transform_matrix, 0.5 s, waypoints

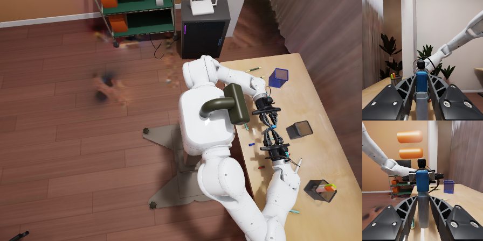R 367 -2 154, -1 100 -2, 100 1 -4, 24. L 367 11 200, 0 -98 18, -100 -1 -1, 25. Camera -130 -199 1060, 4 33 -94, 99 -13 0
right matrix: 0.037 0.999 -0.015 0.367 0.024 0.014 1.000 -0.002 0.999 -0.037 -0.024 0.154; gripper: 0.024
left matrix: -0.015 -1.000 0.003 0.367 0.178 -0.006 -0.984 0.011 0.984 -0.014 0.178 0.200; gripper: 0.025

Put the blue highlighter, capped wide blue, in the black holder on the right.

right matrix: 0.031 0.999 -0.017 0.368 0.012 0.016 1.000 -0.001 0.999 -0.031 -0.011 0.157; gripper: 0.000
left matrix: -0.001 -1.000 0.013 0.367 0.168 -0.013 -0.986 0.012 0.986 0.001 0.168 0.167; gripper: 0.000
